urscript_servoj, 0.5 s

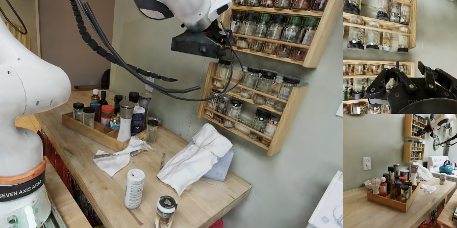R joints -72 -48 46 -140 103 128 -90, 574 -72 486, 90 16 -39, -20 98 -4, 60. Camera -74 -515 520, 69 62 -37, 71 -68 18
servoj([-1.2487, -0.8327, 0.8005, -2.4362, 1.8048, 2.2279, -1.5679])
rq_move(83)

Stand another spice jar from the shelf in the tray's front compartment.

servoj([-1.2890, -0.7887, 0.8105, -2.4217, 1.7483, 2.1943, -1.5330])
rq_move(84)
